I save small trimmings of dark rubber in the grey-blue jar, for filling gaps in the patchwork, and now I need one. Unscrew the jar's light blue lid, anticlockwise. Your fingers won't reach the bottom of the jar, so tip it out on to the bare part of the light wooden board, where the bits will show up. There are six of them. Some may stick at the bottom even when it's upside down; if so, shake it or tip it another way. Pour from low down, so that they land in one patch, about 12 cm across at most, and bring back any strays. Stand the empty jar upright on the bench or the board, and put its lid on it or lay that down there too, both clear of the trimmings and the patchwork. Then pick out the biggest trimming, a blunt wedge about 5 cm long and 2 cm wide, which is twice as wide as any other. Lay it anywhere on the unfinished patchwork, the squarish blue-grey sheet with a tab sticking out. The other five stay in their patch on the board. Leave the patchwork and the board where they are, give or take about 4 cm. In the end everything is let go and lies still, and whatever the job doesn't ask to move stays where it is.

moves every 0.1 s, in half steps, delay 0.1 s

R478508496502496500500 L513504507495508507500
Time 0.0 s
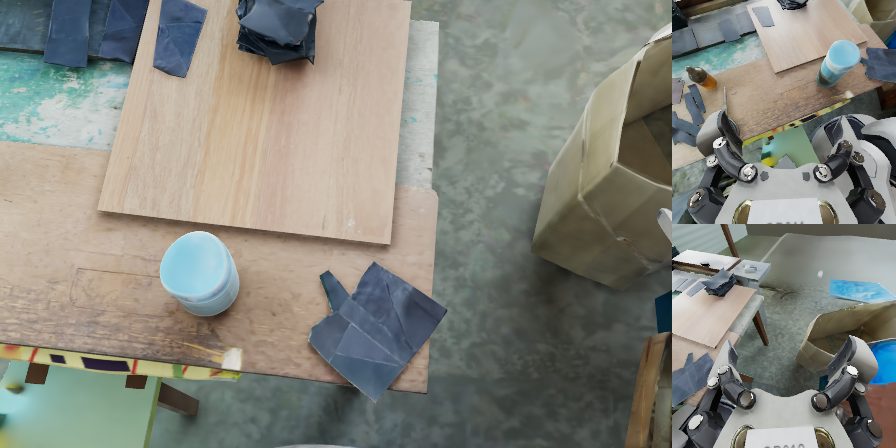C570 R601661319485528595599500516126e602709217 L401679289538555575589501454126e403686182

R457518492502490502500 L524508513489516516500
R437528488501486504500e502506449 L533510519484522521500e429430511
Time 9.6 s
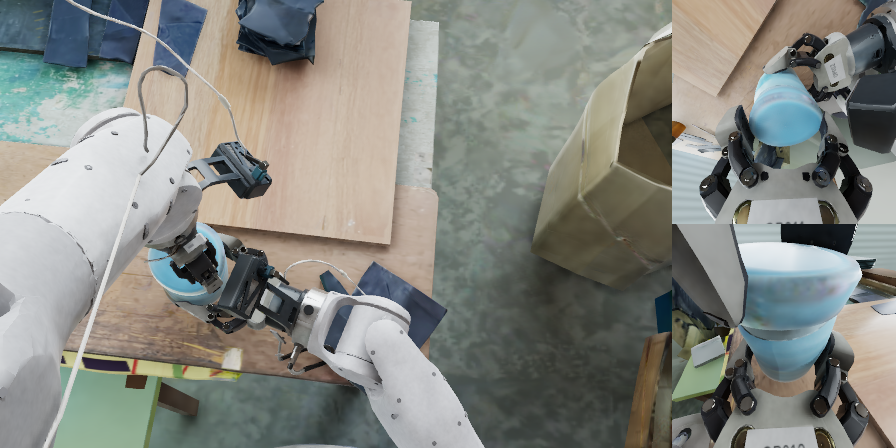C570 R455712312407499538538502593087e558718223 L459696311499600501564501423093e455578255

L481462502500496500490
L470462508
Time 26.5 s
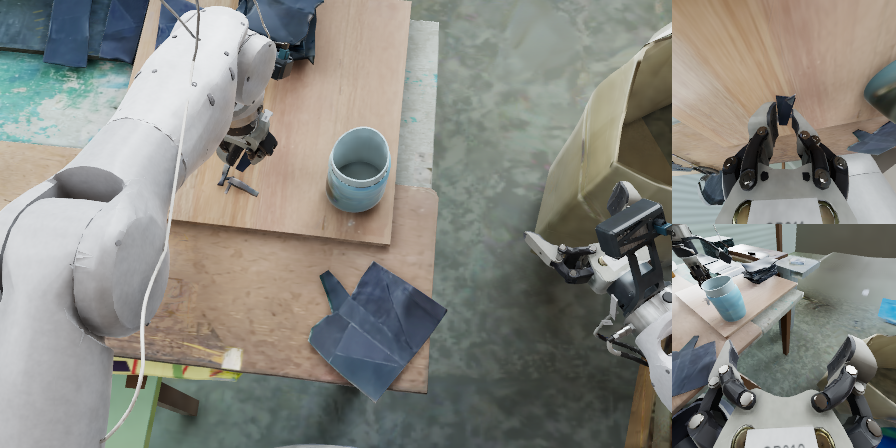C570 R573696330453516587588502548125e635663206 L470722356497600503589504455017e455623288

L451496490523530527500
L441494489528536532500
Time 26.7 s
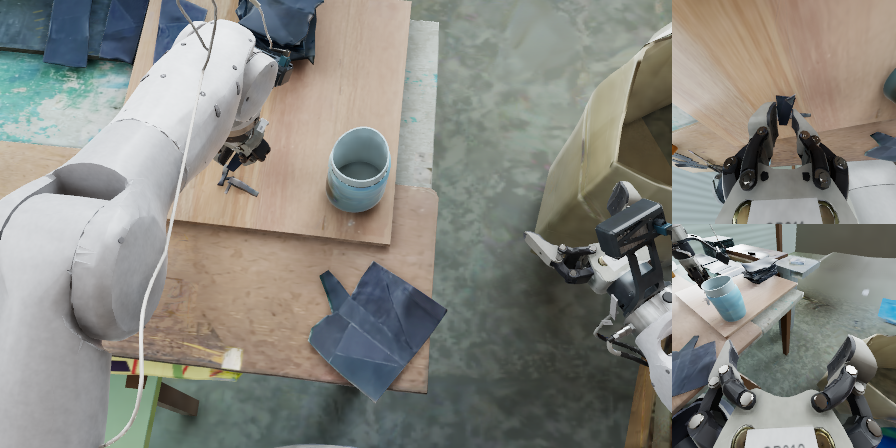C570 R573696330453516587588502548125e635663206 L466721356489599513583516446017e456617285

L441494487530538534500
L443494487530538534500
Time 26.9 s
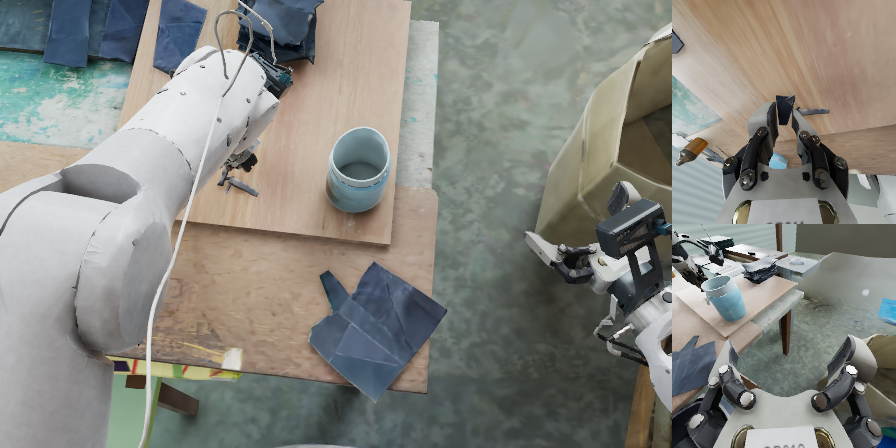C570 R573696330453516587588502548125e635663206 L460721356480594527571533438017e460611282

L453494489530538534500
L459494490530538536500e529478479
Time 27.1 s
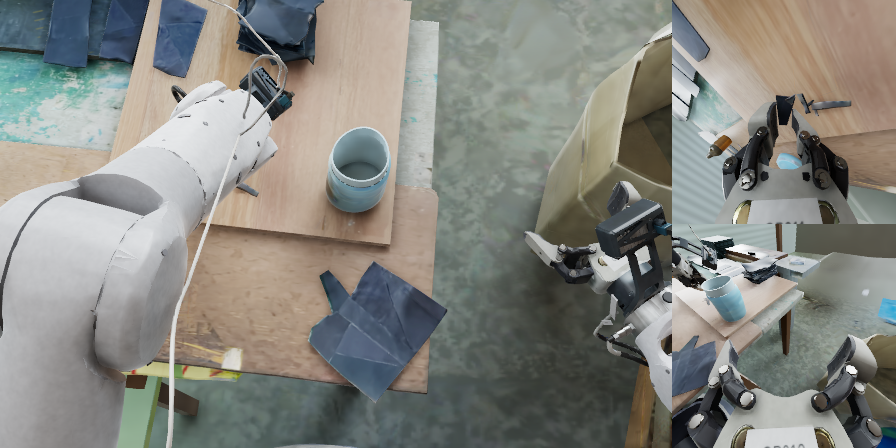C570 R573696330453516587588502548125e635663206 L457720356476589538561544434017e463607280

L471496494532540537500e523492488
L485500493530538532500
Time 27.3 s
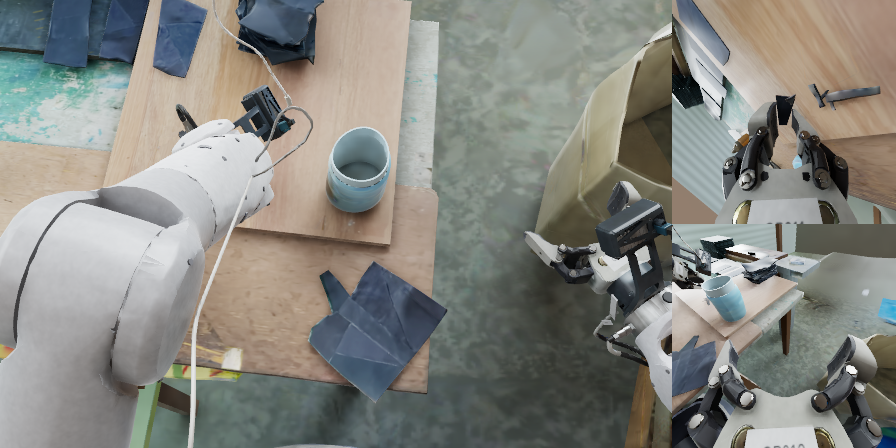C570 R573696330453516587588502548125e635663206 L453719356470577556540563434017e467606278

L491500494528538532500
L489498496528538534500e520524504
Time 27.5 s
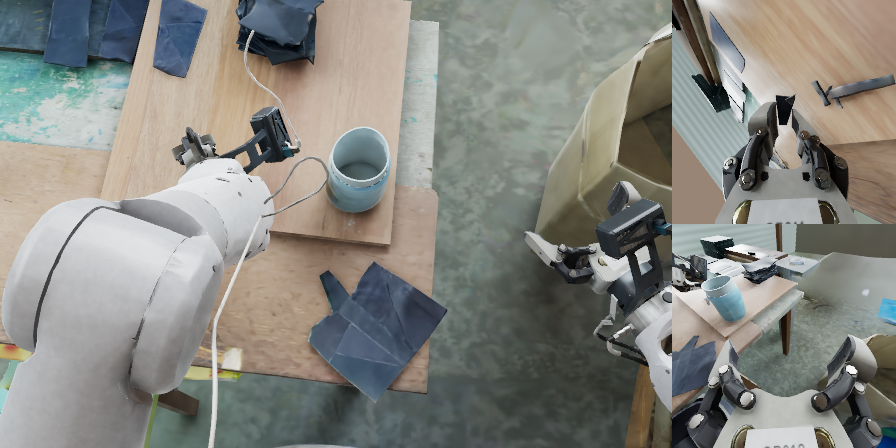C570 R573696330453516587588502548125e635663206 L453718356472567569522574437017e470607277

L489500496523530529500e504526513
L491506492519522520500
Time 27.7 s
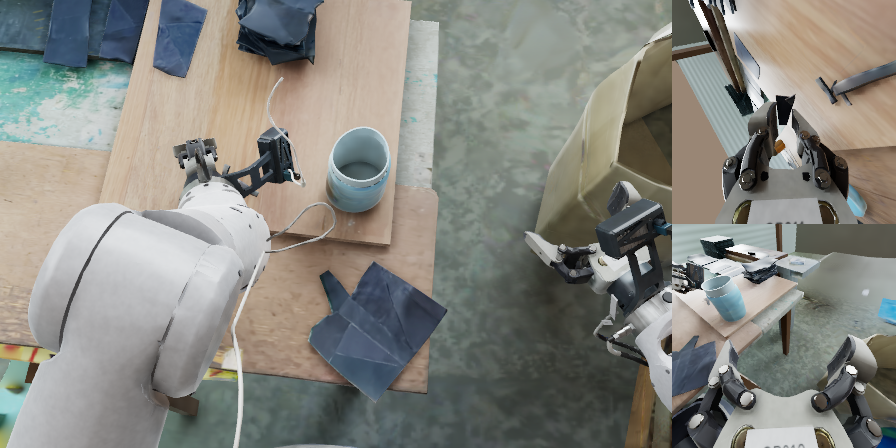C570 R573696330453516587588502548125e635663206 L453717357474558577509581442017e472609278

L493504497510512512500
L493506497501502506500
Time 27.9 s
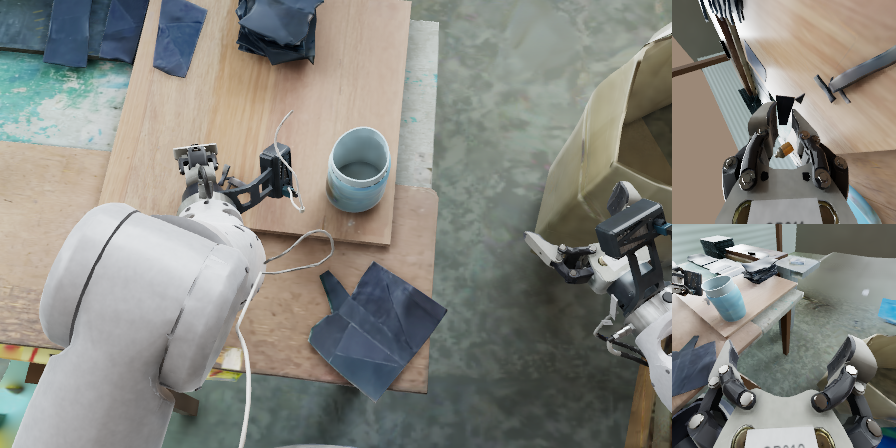C570 R573696330453516587588502548125e635663206 L453718356476552582499584446017e473611278

L493498503
L493498503e493500503
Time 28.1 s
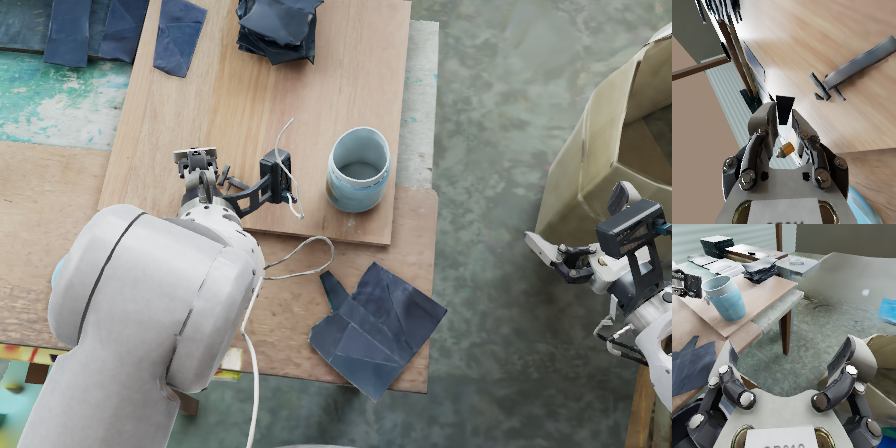C570 R573696330453516587588502548125e635663206 L453718356476552582499584446017e473612278

L494498501e491500502
L494498501
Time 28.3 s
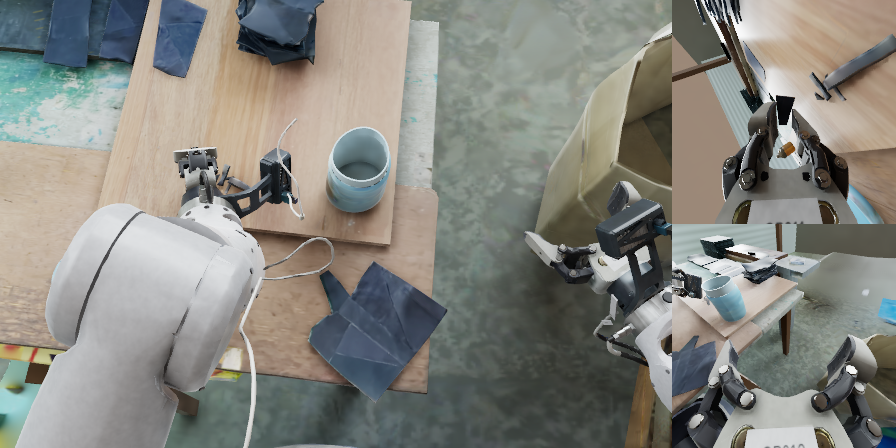C570 R573696330453516587588502548125e635663206 L453718356476552582498584446017e473612279

hold
hold
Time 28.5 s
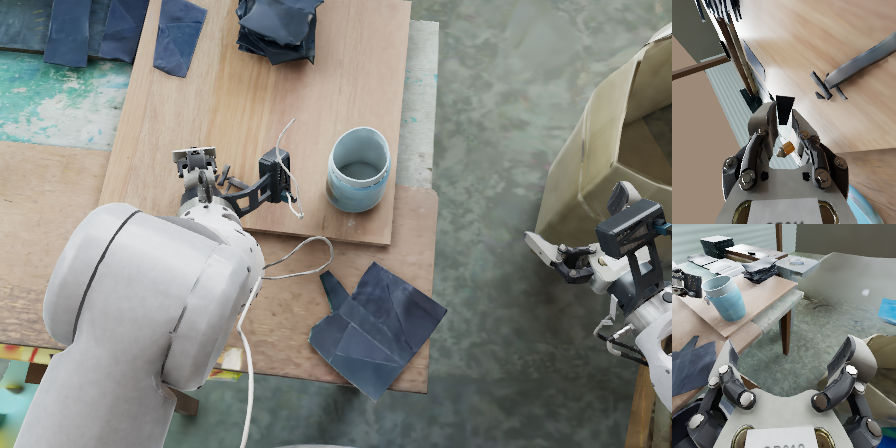C570 R573696330453516587588502548125e635663206 L452718356475552582499584446017e472612279

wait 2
L516496479487510502500
L533494456473518501500
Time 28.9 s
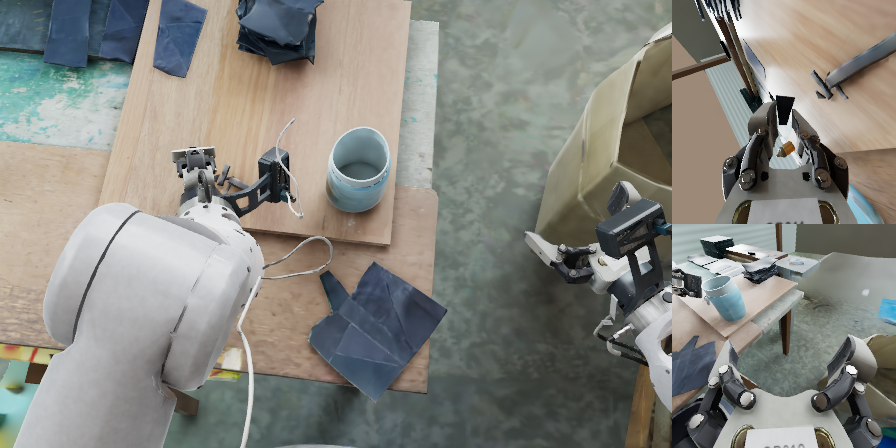C570 R573696330453516587588502548125e635663206 L453718354477555580497582443017e473610278

L554486433461526503500e478424467
L565482419455532503500e465416461
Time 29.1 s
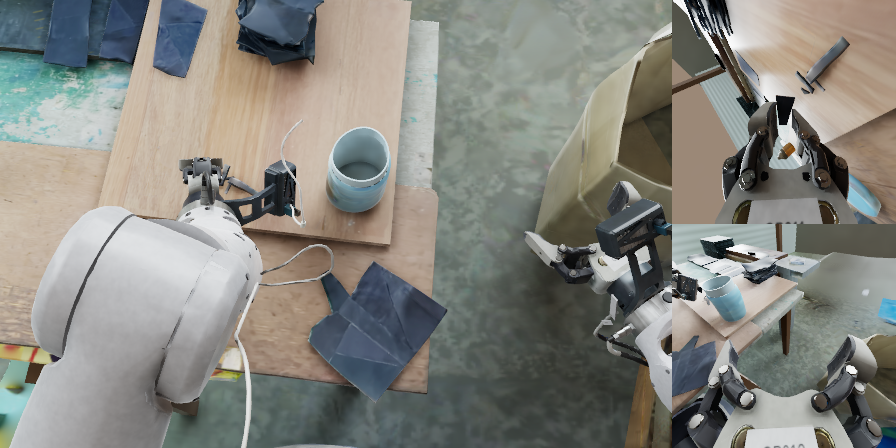C570 R573696330453516587588502548125e635663206 L457718350482563576492576435017e472605275

L574482413451532503500
L581484410449534502500
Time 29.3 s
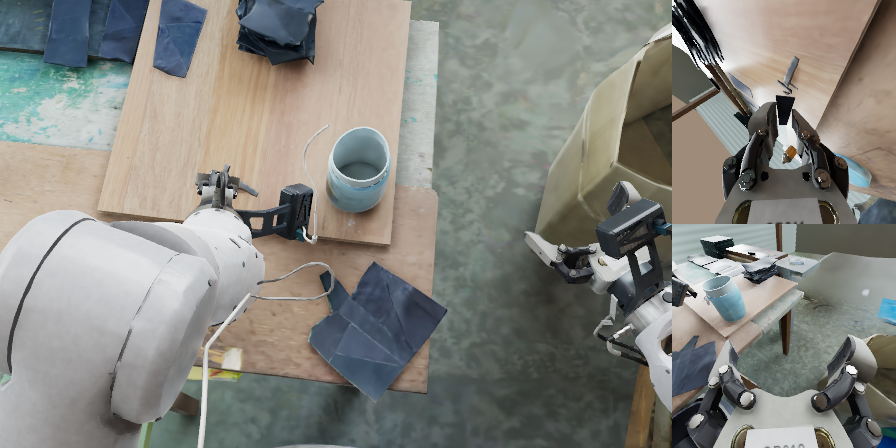C570 R573696330453516587588502548125e635663206 L465717339490579561480559421017e469596270

L588488413451536503500e469454472
L592490414453536503500e462472488
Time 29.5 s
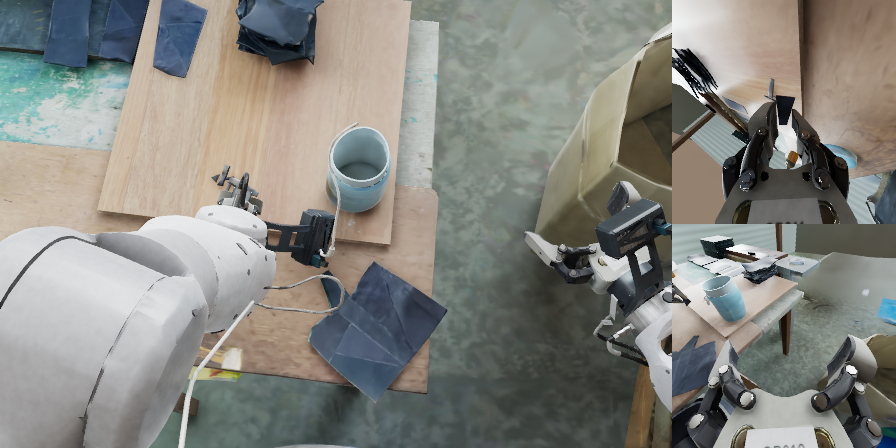C570 R573696330453516587588502548125e635663206 L473716329496589546468542415017e467591267

L599496419455530499500
L603500422459528500500
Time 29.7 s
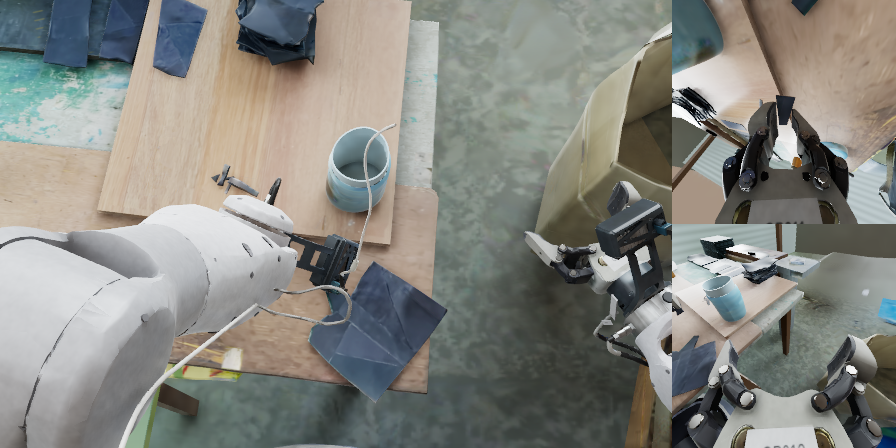C570 R573696330453516587588502548125e635663206 L480716323498594533460530413017e465590267

L602508428467526502500
L601516430471522501500e503530527
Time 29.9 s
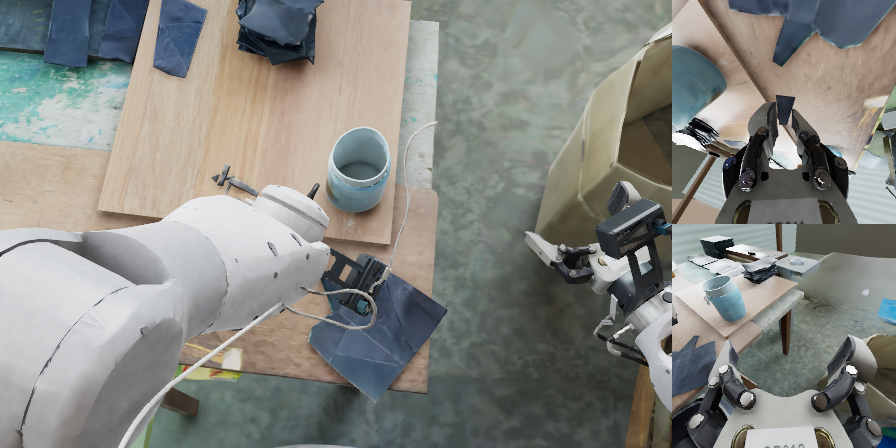C570 R573696330453516587588502548125e635663206 L492717313500598517450515415017e466591267

L596522435478516500500e499538535
L595526439480512498500
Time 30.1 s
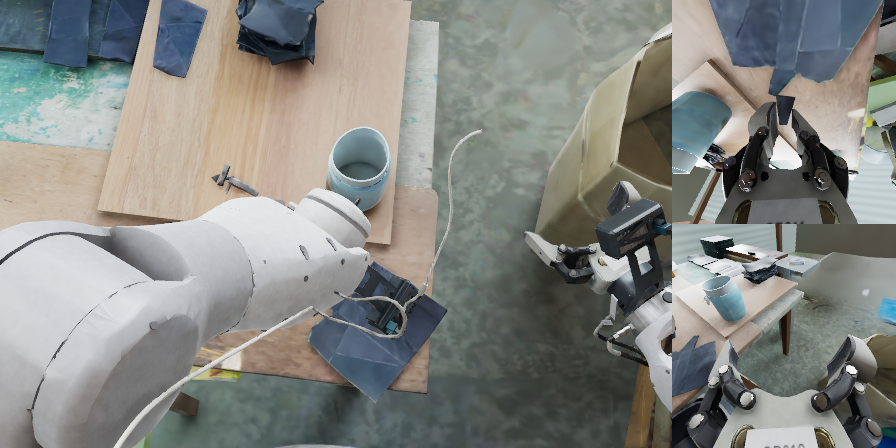C570 R573696330453516587588502548125e635663206 L499719309500599511446509416017e467593269

L575530449486510499500
L554532464490508500500e511544529
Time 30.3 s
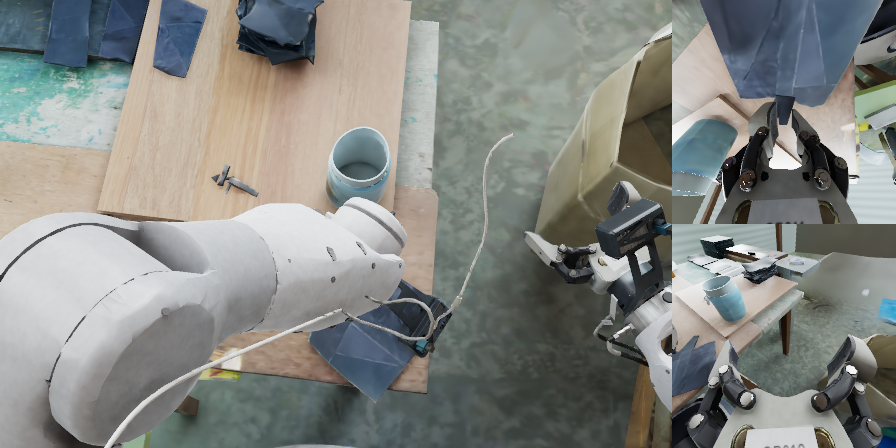C570 R573696330453516587588502548125e635663206 L508721303501600505443504418017e469597271

L529530479494504501500e492542533
L519530487
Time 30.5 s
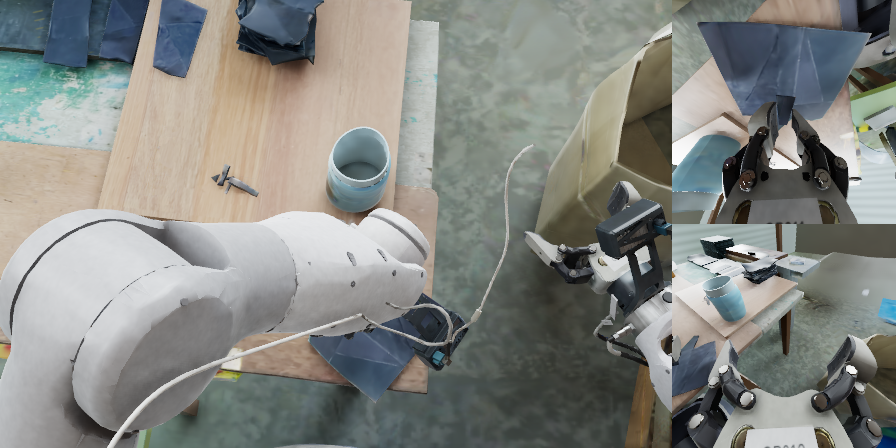C570 R573696330453516587588502548125e635663206 L512725300500600502441502419017e470601273

L507522495
L502514498
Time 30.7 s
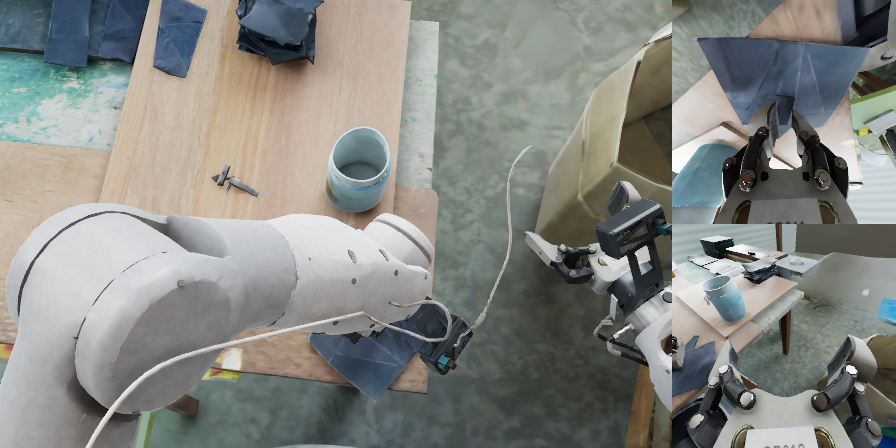C570 R573696330453516587588502548125e635663206 L514728299501600501441501419017e470604276

L500506500e485514515
Le483510513
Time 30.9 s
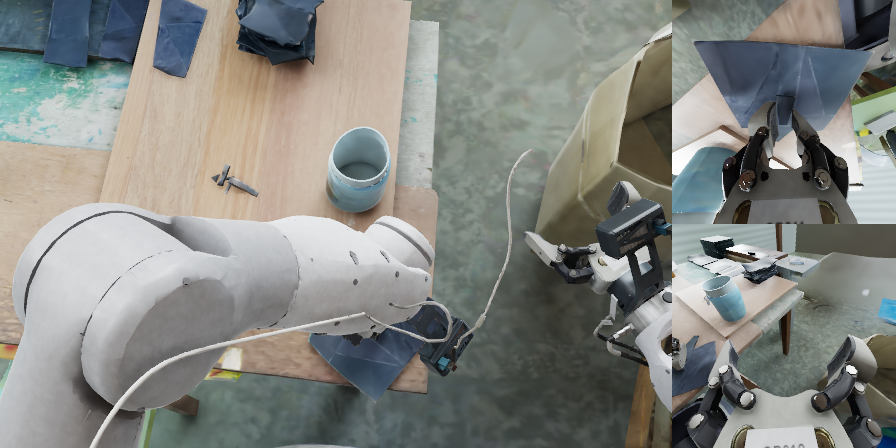C570 R573696330453516587588502548125e635663206 L514728299500600501441501419017e470605276

L503500496
hold
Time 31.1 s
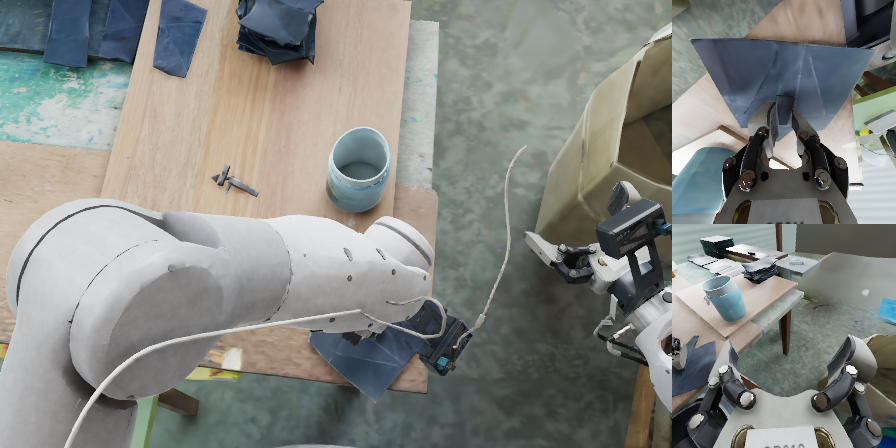C570 R573696330453516587588502548125e635663206 L514729299501600501441501419017e468606277

hold
hold
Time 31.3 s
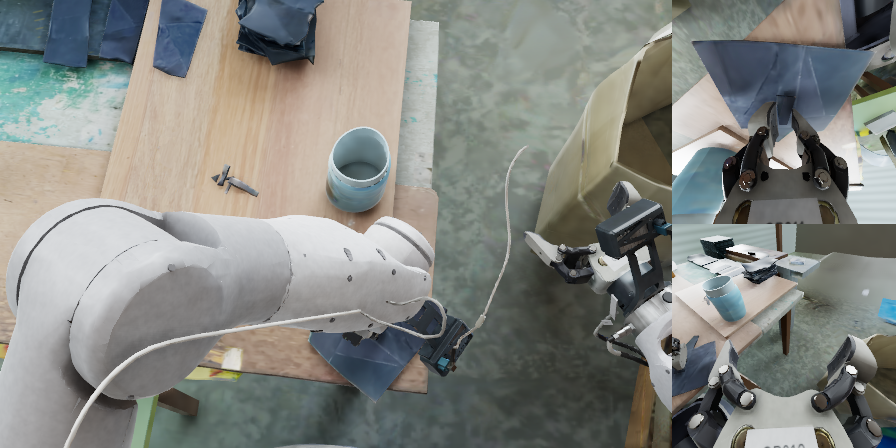C570 R573696330453516587588502548125e635663206 L514729299501600501441501419017e468606277

hold
L500500500500502500514
L500500500500502500511
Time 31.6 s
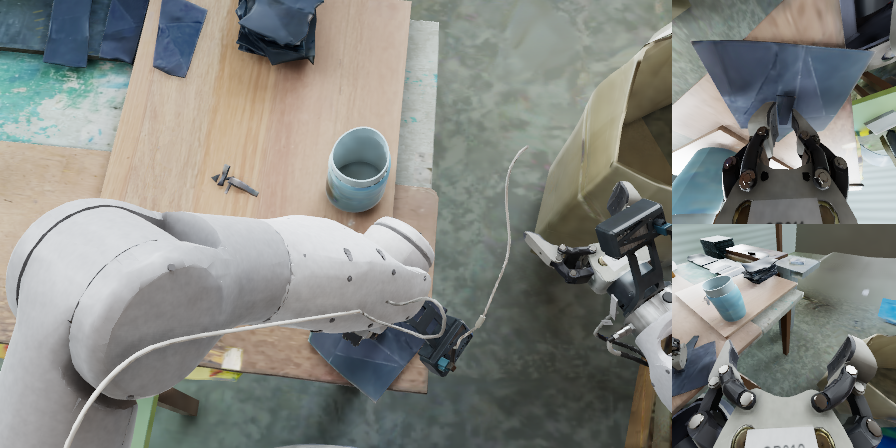C570 R573696330453516587588502548125e635663206 L514729299501600501441501420020e468606278

L500500500500500500514
L500498498500500500508e484508511
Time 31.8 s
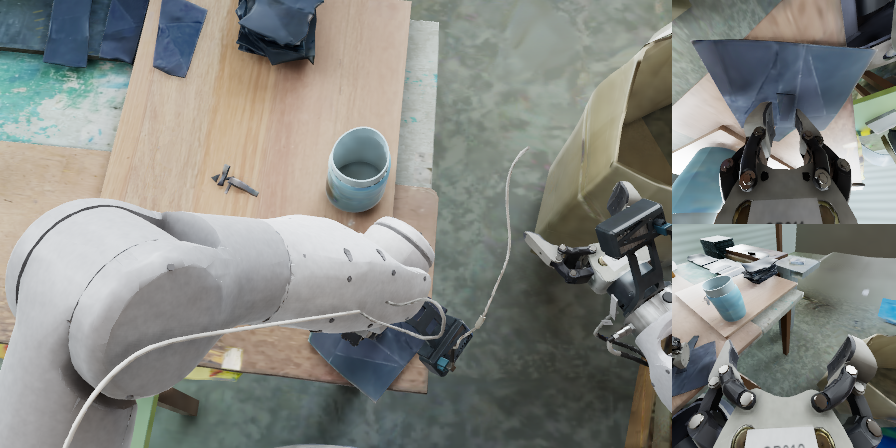C570 R573696330453516587588502548125e635663206 L514729299501600501441501420029e468606278

L500490498500500500505e480504510
L503482496
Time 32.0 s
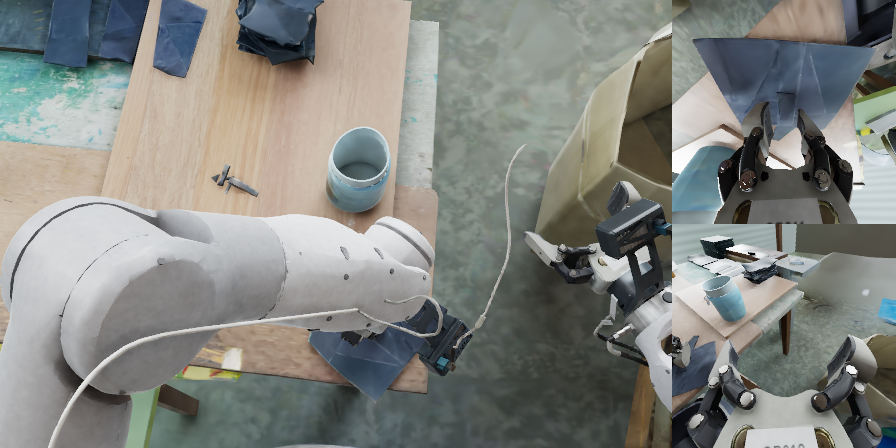C570 R573696330453516587588502548125e635663206 L514728299501600501441501419034e466606278

L500460500
L499442504
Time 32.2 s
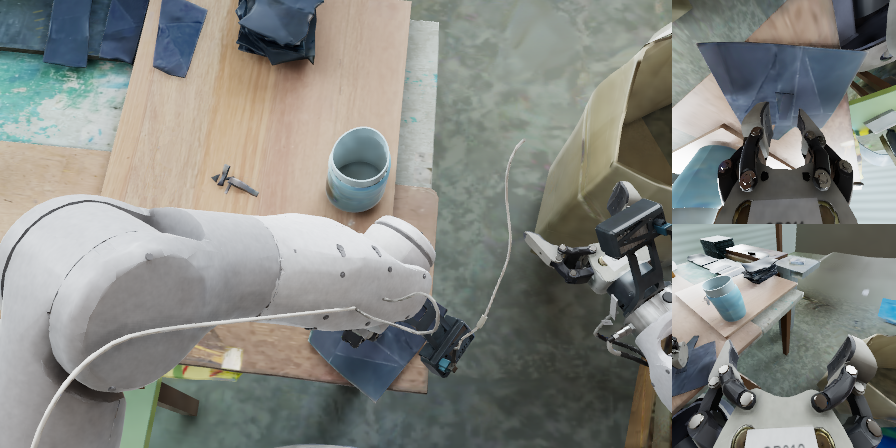C570 R573696330453516587588502548125e635663206 L514726298501600500441501420034e465605278

L501426506502500500535
L499420506502500500535e467460483
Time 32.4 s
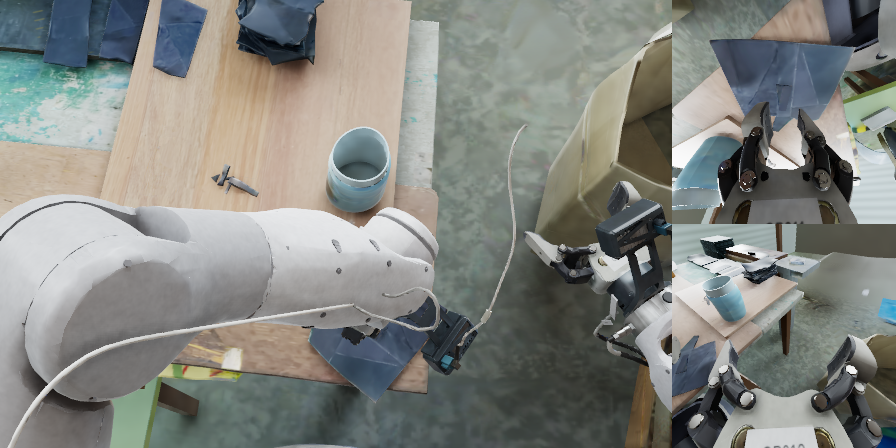C570 R573696330453516587588502548125e635663206 L514718298501600500441500419046e463600276

L501426506502500500540e466466485
L502438502500500498525
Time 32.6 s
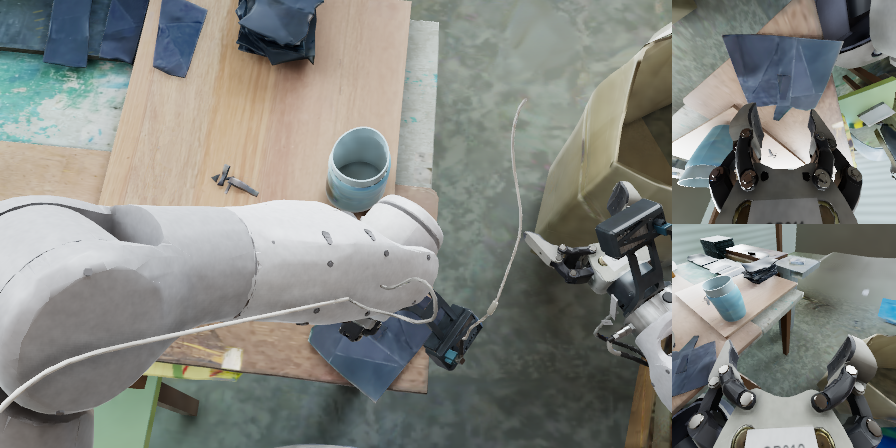C570 R573696330453516587588502548125e635663206 L514711299500600500441500419074e460597274

L501466504502502500513
L499488506
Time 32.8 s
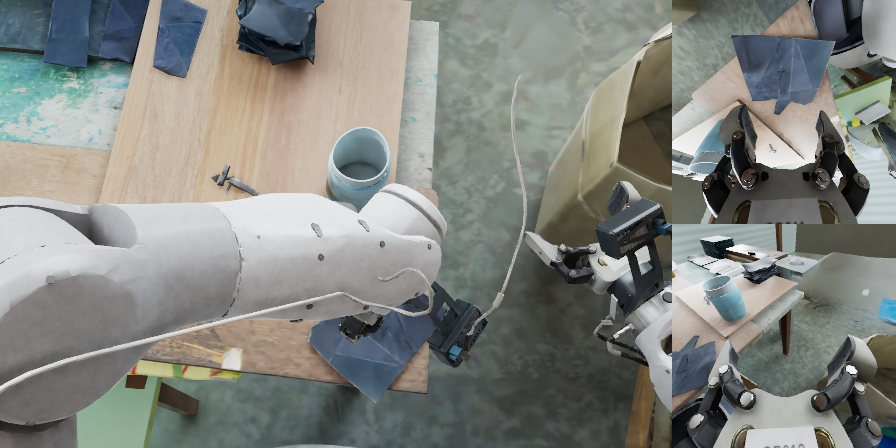C570 R573696330453516587588502548125e635663206 L514706299501600500441501419087e459595273

hold
L500498502
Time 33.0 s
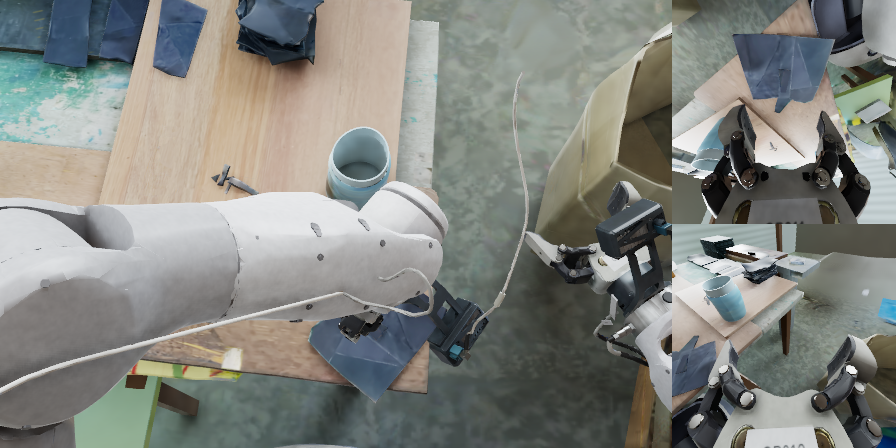C570 R573696330453516587588502548125e635663206 L514707299501600500441501420087e459595273

L499498504
L500498502
